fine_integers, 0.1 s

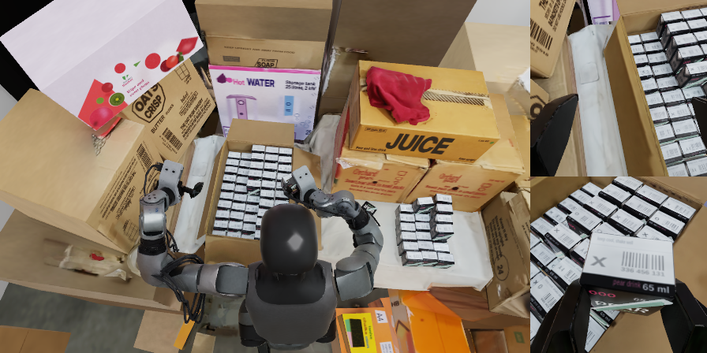R 319 -17 177, 68 48 -56, 55 -84 -6, 42. L 289 288 263, 75 -29 -60, -35 -94 2, 82. Camera -139 45 1077, 47 2 -88, 1 -100 -2
31929,-1666,17746,-24253,-6765,-12644,4156,28872,28759,26294,26169,-4569,13116,8180

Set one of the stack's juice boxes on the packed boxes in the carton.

32629,951,16923,-24777,-7362,-12777,2920,28872,28759,26297,26170,-4570,13118,8180
